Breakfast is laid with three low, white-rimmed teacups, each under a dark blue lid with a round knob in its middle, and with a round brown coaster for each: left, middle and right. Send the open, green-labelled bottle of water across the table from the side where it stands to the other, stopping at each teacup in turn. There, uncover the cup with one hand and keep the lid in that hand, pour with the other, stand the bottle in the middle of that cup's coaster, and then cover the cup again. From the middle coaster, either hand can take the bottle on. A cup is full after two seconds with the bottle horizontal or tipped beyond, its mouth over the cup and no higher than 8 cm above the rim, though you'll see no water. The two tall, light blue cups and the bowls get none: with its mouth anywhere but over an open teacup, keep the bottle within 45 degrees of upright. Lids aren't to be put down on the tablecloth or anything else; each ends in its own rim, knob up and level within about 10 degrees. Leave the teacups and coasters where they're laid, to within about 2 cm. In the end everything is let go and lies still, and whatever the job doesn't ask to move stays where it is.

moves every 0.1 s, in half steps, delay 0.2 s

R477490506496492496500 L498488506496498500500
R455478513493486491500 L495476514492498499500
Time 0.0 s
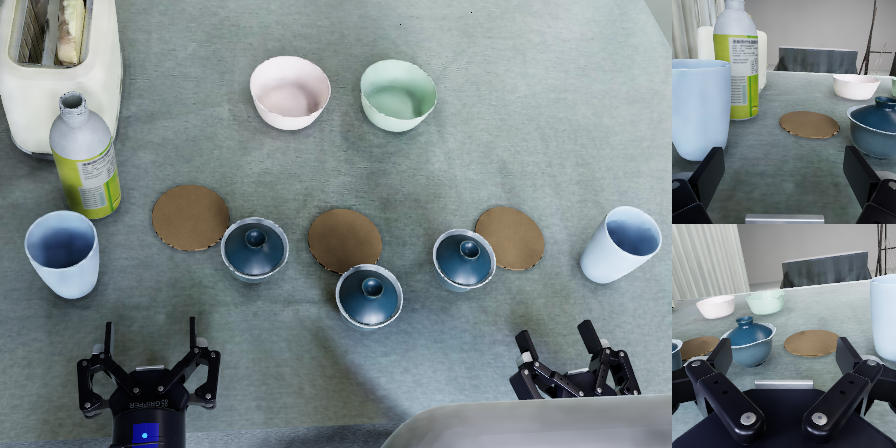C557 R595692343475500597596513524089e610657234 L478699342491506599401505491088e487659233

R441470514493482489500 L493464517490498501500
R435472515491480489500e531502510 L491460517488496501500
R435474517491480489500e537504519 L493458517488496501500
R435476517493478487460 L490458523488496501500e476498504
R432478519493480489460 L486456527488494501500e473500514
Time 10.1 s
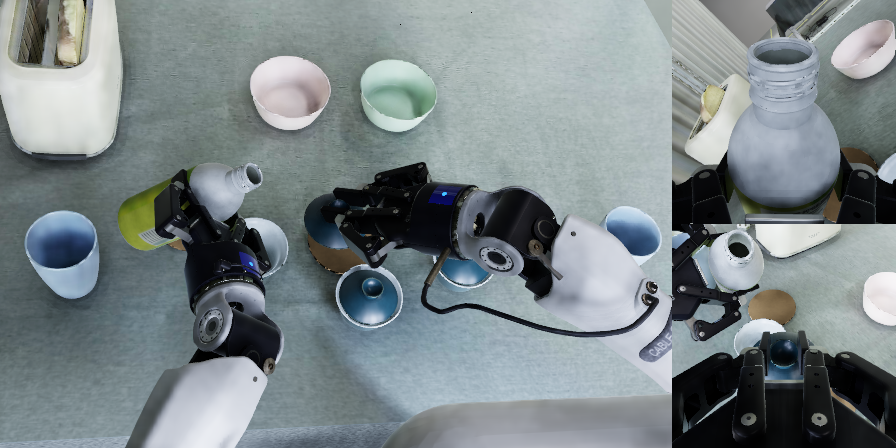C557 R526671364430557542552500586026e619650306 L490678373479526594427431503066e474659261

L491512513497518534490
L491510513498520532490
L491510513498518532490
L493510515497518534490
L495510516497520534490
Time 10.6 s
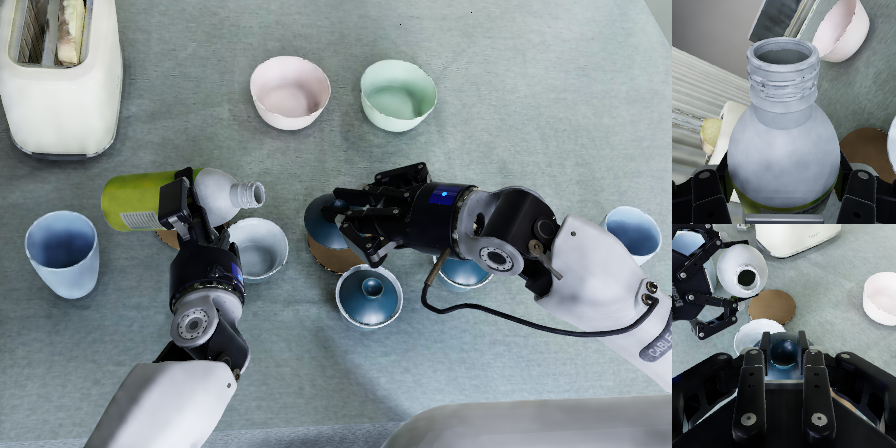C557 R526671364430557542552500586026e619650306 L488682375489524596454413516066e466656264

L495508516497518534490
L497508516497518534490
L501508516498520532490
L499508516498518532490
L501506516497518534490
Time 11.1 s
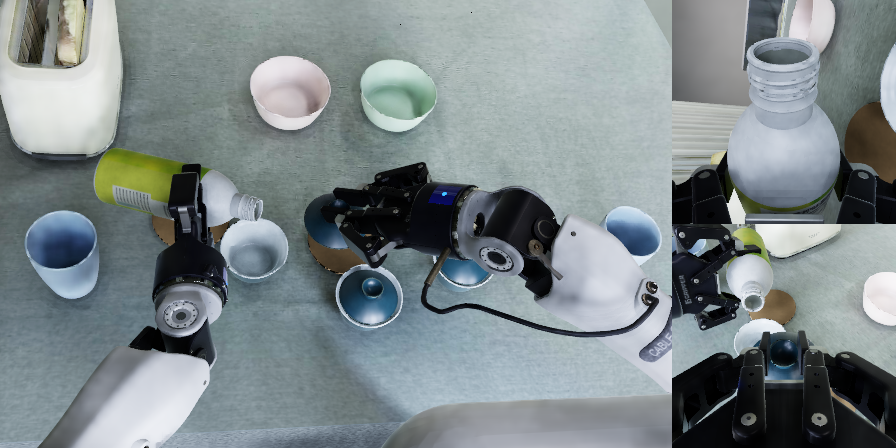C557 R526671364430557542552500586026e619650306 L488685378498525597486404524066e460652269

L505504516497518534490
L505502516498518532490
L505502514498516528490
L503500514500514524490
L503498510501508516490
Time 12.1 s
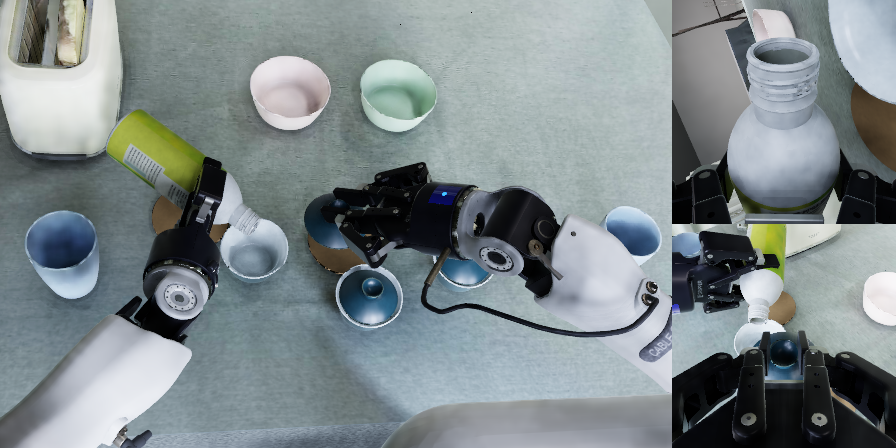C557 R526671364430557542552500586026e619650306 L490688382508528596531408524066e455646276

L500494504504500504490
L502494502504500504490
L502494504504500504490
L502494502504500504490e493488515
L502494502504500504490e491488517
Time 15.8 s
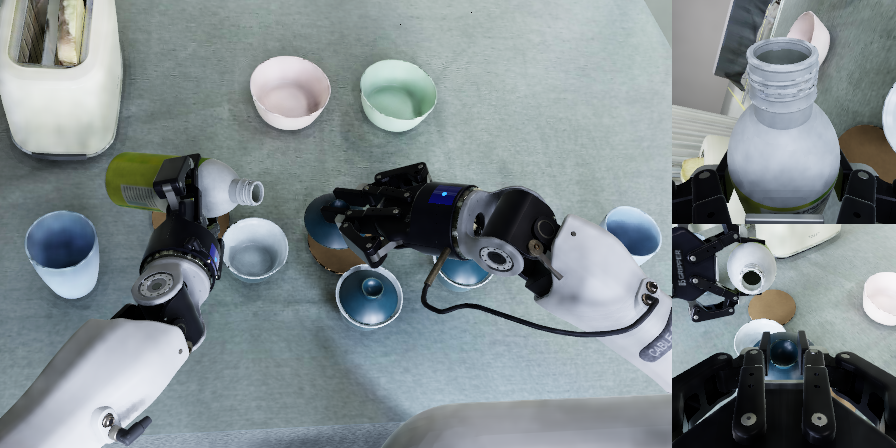C557 R526671364430557542552500586026e619650306 L490682378508536593462415536066e453647271

L509488491493488465490
L505484492495488465490
L498488498495486465490
L496492504493486465490
L491494511493488465490
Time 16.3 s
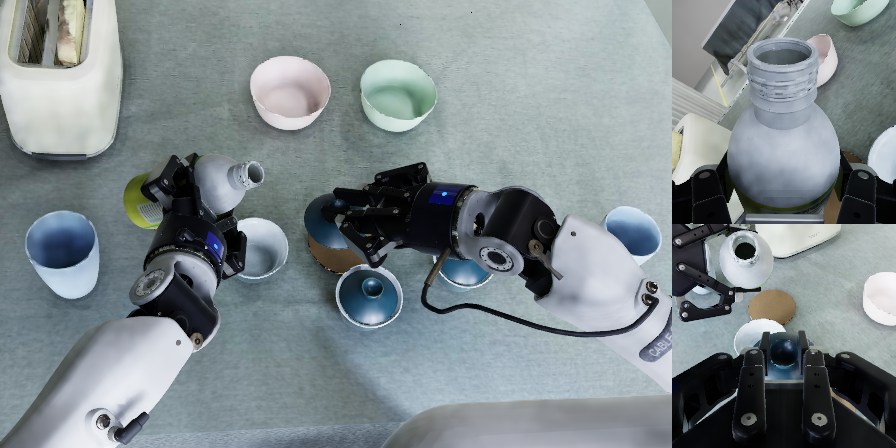C557 R526671364430557542552500586026e619650306 L492678376510538592434434535066e455649268

L489496517495488465490
R490508501 L488500519495488465490
R480516500 L490498521495488465490
R460528501 L490496523495488465490
R448536504 L490496523495488465490
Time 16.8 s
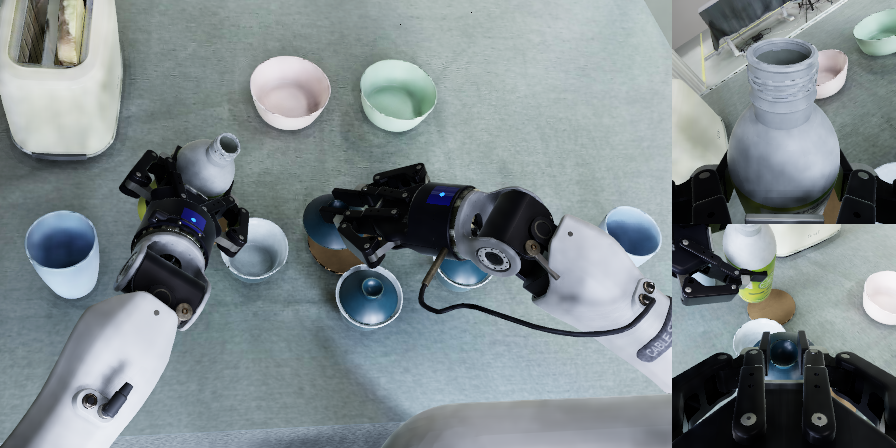C557 R526672365430557543552500585026e617650306 L489677379512541590412462529066e459651268

R442538504 L490498521494488467490
R440540503 L492498521496488470490e527512510
R456528501 L495498516498492478490
R462522499 L497516512497494482490
R458528505 L495532512497494482490
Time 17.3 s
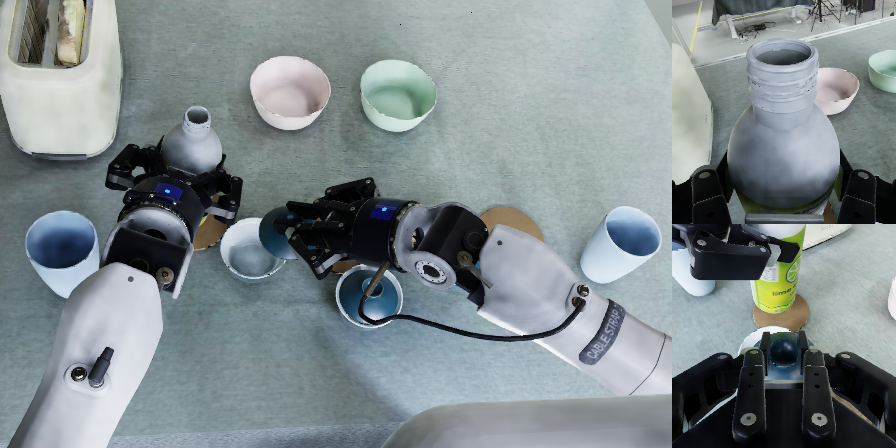C557 R513682366430557543552501585026e606651307 L487677385514542590403490520066e464653271

R464520501 L500532506499496488490
R476510500 L500526502
R488504501 L502514500500500500522
R494500500e501494510 L502506500500500500522
R498498500e503494510 L502502500500500500519
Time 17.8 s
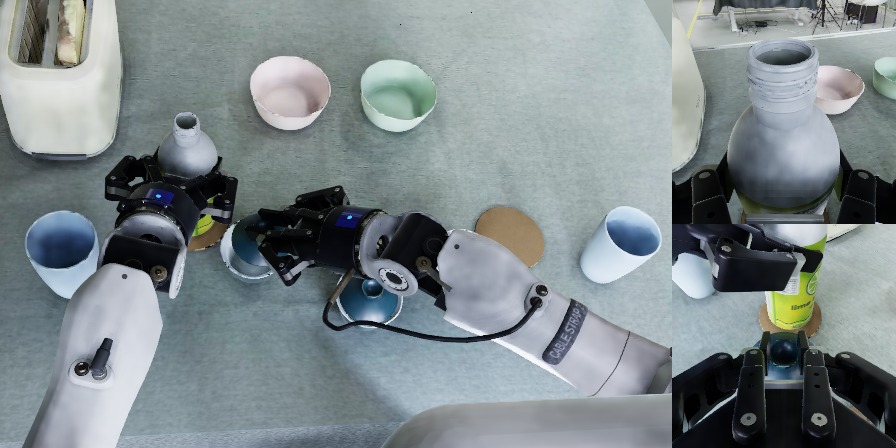C557 R506688366430557543552501585026e599650307 L486683386515542590401500517067e467654272

L502502500500500500505
hold
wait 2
R494516504
R490534505
R492538499
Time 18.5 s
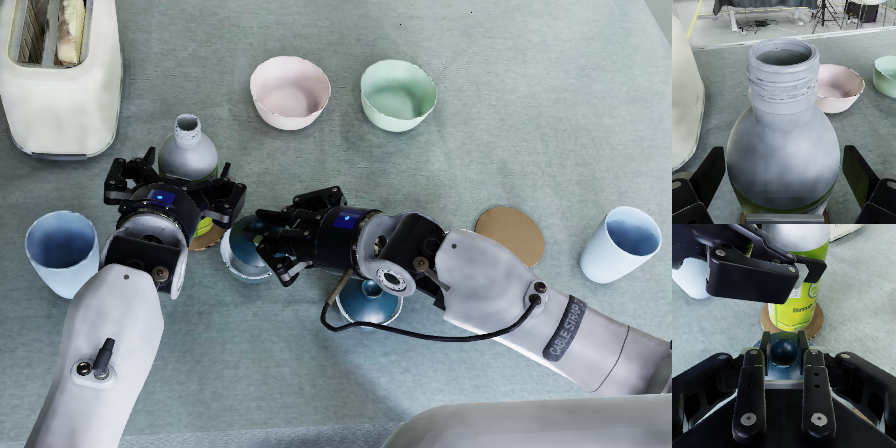C557 R505688366430557543552500585026e599650308 L486683386515542590401500517087e467655272

R496530498
R500518498500500500518
R500508498500500500518
R498504496498498500515
R498502496
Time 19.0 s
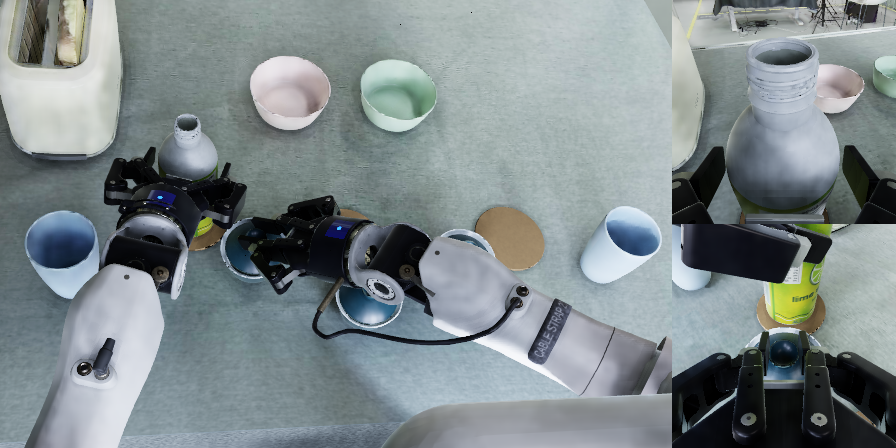C557 R505694367430557543552500585034e596650308 L486683386515542590401500517087e467655272

hold
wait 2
R508480495
R517458491
R541464485502504500500
R560478477500506500500e571510489
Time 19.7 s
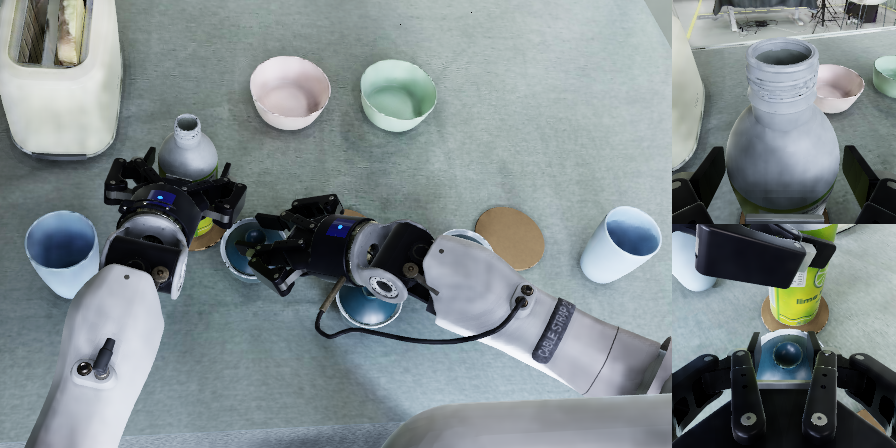C557 R505691366429557542551501586043e598650307 L486683386515542590401500517087e467655272

R558490476498506500500e565506489
R558496478500504498500
R564502473500506498500
R570508473500508498500
R570508473500506500500
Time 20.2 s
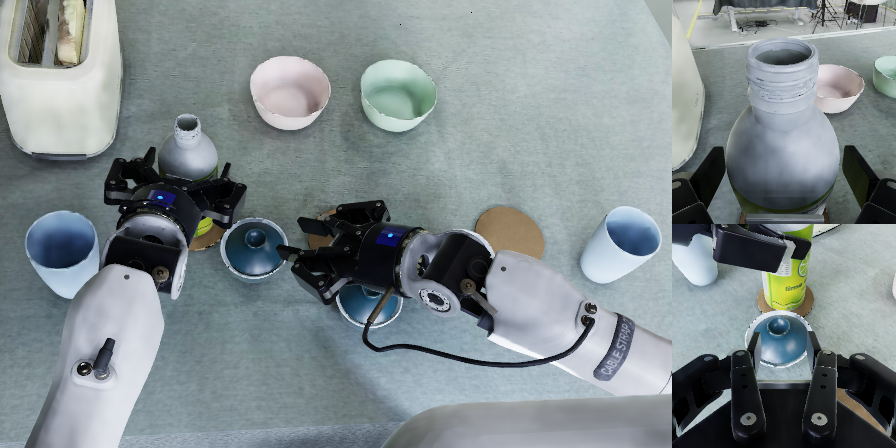C557 R518686360431557545555500584043e613652304 L486683386515542590401500517087e467655272

R566508475500506500500
R556506480
R543504483498504500500
R535506489
R529510488
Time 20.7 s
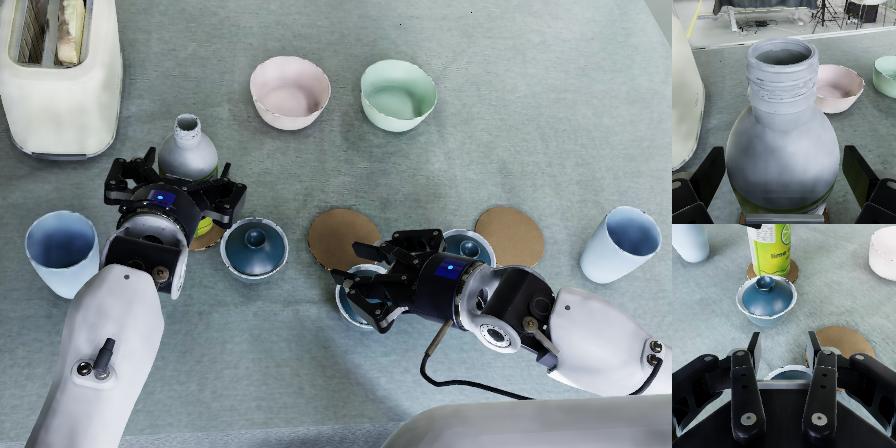C557 R533687354433557548559500581043e627653297 L486683386515542590401500517087e467655272

R523510490
R519508491
R515506493
R512506495e505504484
R510504495e505504484
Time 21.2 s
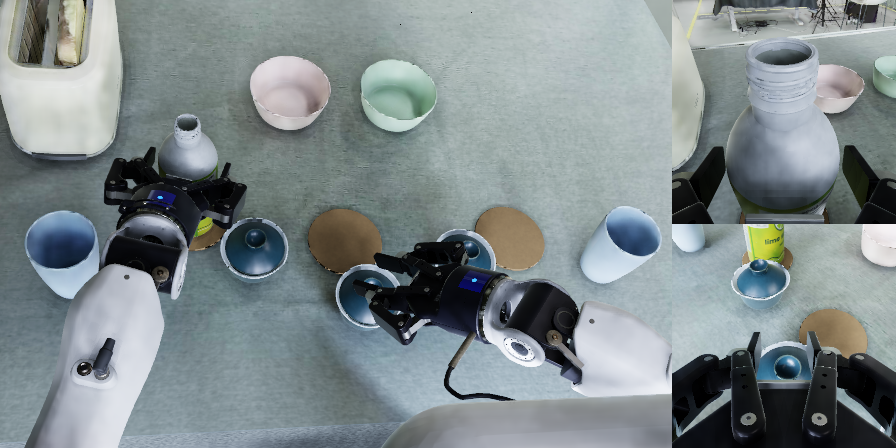C557 R539688352434557549560500580043e632652294 L486683386515542590401500517087e467655272

R510504495500502500500
R510504495
R512504497
R508502499
R504502500
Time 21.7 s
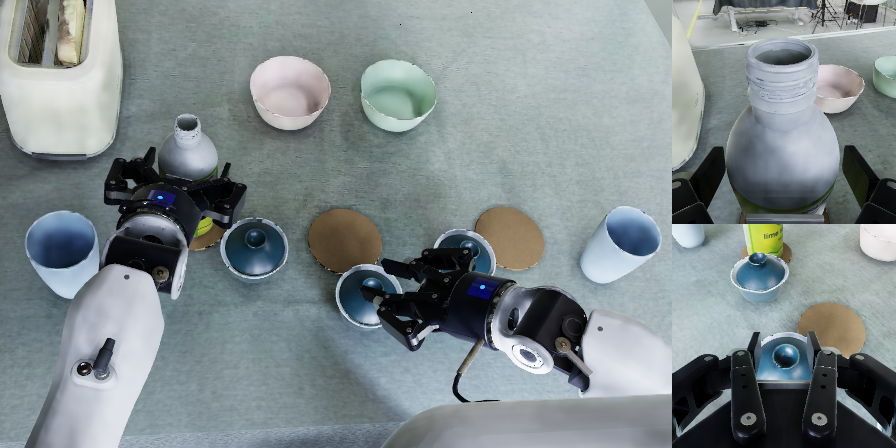C557 R542689351434557549560501580043e633653291 L486683386515542590401500517087e467655272

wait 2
R496512504
R489524509
R487526507
R490524505
R494514504500500500460 L500500500500500500460
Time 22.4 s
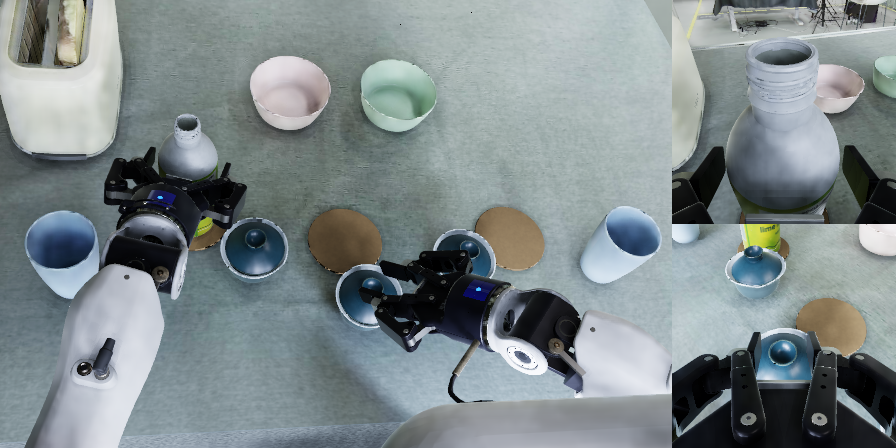C557 R541693352434557549560501580043e632653291 L486683386515542590401500517087e467655272

R498504500500500500460 L500500500500500500460
R498500500502500500470 L500500500500500500460
R500500500502500500474 L500500500500500500460
R500500500500500500474 L500500500500500500460
R500500500500500500474 L500500500500500500460
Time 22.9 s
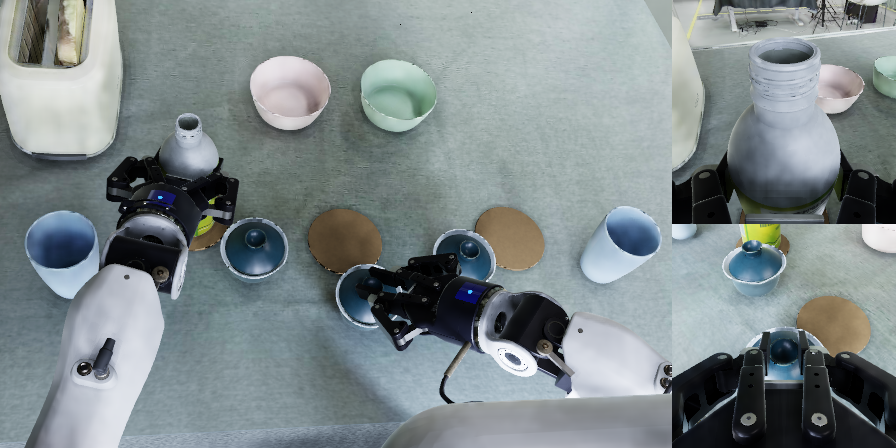C557 R540695353434557550560500580026e631654291 L486683386515542590401500517066e467655272

R504480498 L500486500
R508458497 L500472500
R535440495 L498450500
R559432492 L498440500502500502490
R575436490 L508432495507500511490
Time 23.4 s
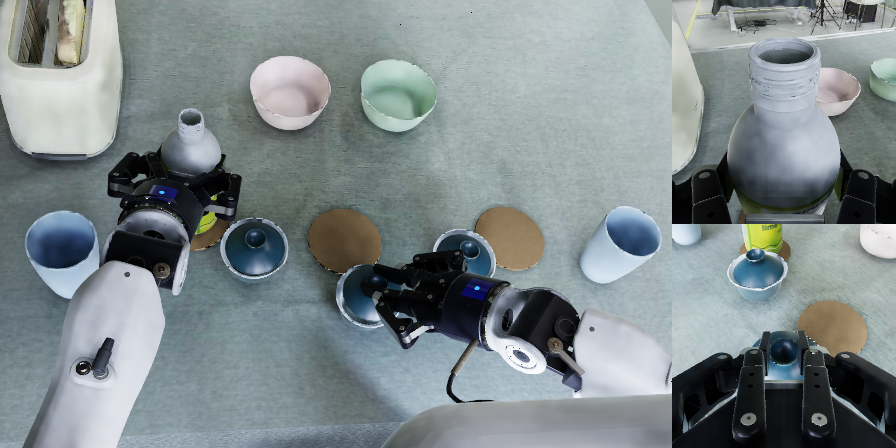C557 R542689352434557549560501580026e634652291 L487680386516542589401500517066e467654272

R579438486 L517428493511500517490
R573448488 L521442490511502517490
R563454489 L517452489511500517490
R535476493e527484484 L511474493505500508490
R512494497e505500490 L504492498
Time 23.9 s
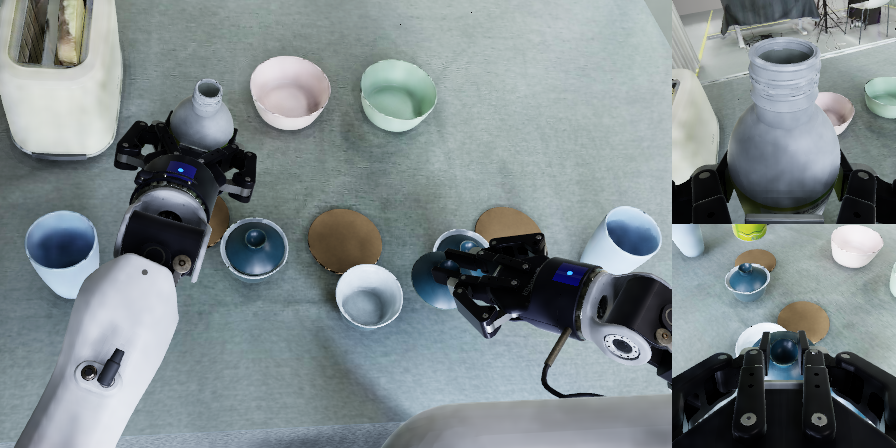C557 R559673349434557550560501580026e650644288 L490664385511538592402487517066e464653272

hold
hold
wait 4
L508498495500504504490
L519498489499506508490
L540498479501514516490
